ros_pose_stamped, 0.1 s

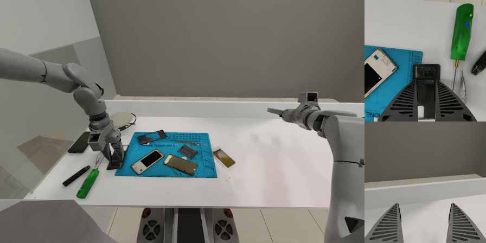R 402 -486 176, 89 -19 -43, -21 -98 0, 119. L 228 344 25, -1 -1 -100, -8 100 -1, 43. Base. Camera -235 26 581, 81 0 -59, 0 -100 0
right_pose: {position: {x: 0.4023, y: -0.4861, z: 0.1761}, orientation: {x: 0.840, y: -0.088, z: 0.533, w: 0.054}}
right_gripper: {position: 0.1189}
left_pose: {position: {x: 0.2279, y: 0.3441, z: 0.0252}, orientation: {x: 0.038, y: -0.999, z: 0.003, w: 0.003}}
left_gripper: {position: 0.0426}
base: {forward: 0.0000, left: 0.0000, turn_left: 0.000}

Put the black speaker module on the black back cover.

right_pose: {position: {x: 0.4024, y: -0.4861, z: 0.1761}, orientation: {x: 0.840, y: -0.088, z: 0.533, w: 0.055}}
right_gripper: {position: 0.1188}
left_pose: {position: {x: 0.2291, y: 0.3456, z: 0.0244}, orientation: {x: 0.037, y: -0.999, z: 0.002, w: 0.003}}
left_gripper: {position: 0.0398}
base: {forward: -0.0002, left: 0.0001, turn_left: -0.001}
